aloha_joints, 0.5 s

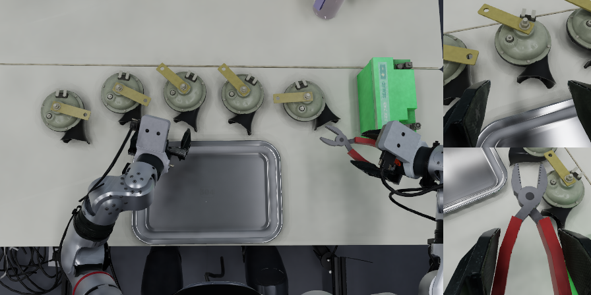R joints -45 -95 41 19 55 9 75, 280 -259 152, 33 66 -68, 89 -45 -1, 51. L joints -38 35 -10 -22 -90 68 55, 339 90 93, 76 -24 -61, -28 -96 3, 70. Camera 150 0 915, 18 -1 -98, -2 -100 1
[-0.662, 0.609, -0.179, -0.383, -1.569, 1.189, 0.963, 0.85, -0.790, -1.654, 0.709, 0.334, 0.962, 0.161, 1.314, 0.62]

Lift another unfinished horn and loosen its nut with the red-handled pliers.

[-0.756, 0.472, -0.363, -0.346, -1.385, 1.150, 0.870, 0.86, -0.790, -1.654, 0.709, 0.334, 0.962, 0.161, 1.314, 0.58]
